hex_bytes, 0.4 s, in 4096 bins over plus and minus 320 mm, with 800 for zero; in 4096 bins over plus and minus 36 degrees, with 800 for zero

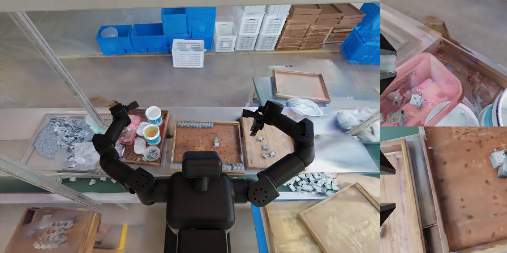R 405 1057 656, -17 98 -11, 25 15 96, 39. L -530 1057 817, -29 84 46, 49 54 -69, 21. Camera 1274, -2 83 56, 100 2 0

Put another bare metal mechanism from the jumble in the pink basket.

800800800800800800A4A7FC854882800800800EAB
